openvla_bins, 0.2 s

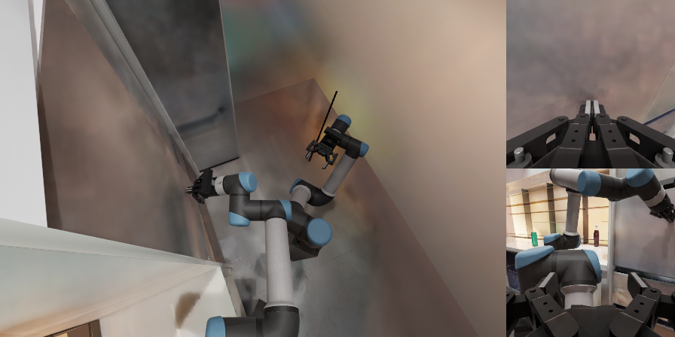R 295 -29 1152, -59 75 -31, -81 -54 23, 83. L -263 92 1018, -87 15 47, 5 -92 39, 1. Camera 1546, 0 -38 -92

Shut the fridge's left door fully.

128 128 128 128 128 128 250 125 129 128 127 127 127 0
